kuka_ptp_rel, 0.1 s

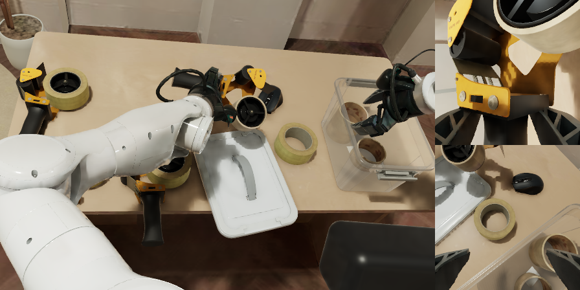R joints 39 -46 -63 -84 81 19 33, 541 -240 223, 36 32 -87, 84 -51 16, 85. L joints 20 -50 6 -84 3 26 -1, 642 94 153, 86 -29 -42, -40 14 -91, 45. Camera -33 203 853, 57 -14 -81, 0 -99 17

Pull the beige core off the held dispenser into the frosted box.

R: PTP_REL {A1 -0.40, A2 0.43, A3 0.86, A4 -2.66, A5 0.11, A6 -1.49, A7 -3.56}
R: GRIP(85.3)
L: PTP_REL {A1 -0.27, A2 -0.95, A3 0.27, A4 0.13, A5 0.85, A6 0.29, A7 0.23}
L: GRIP(0.0)
